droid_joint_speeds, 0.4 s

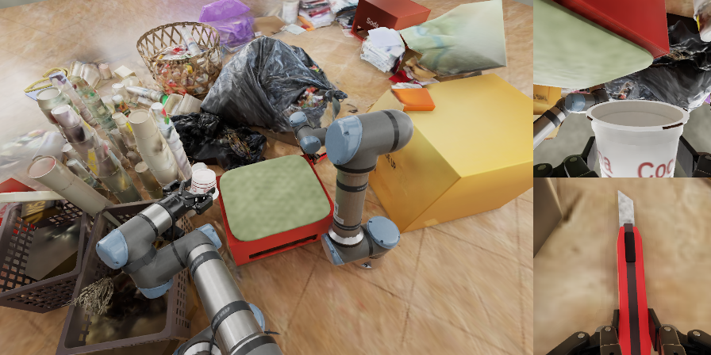R joints 74 -70 115 -131 -110 70, 496 -375 24, -16 -31 -94, -98 -5 19, 32. L joints 93 -112 136 -166 -147 -147, 381 203 381, 47 -81 -34, 86 50 0, 79. Camera -97 249 1016, 51 -29 -81, -51 -86 -1

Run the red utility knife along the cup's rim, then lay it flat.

[0.00, 0.00, 0.00, 0.00, 0.00, 0.00, 0.92, -0.01, 0.00, 0.00, -0.01, 0.00, 0.00, 0.56]
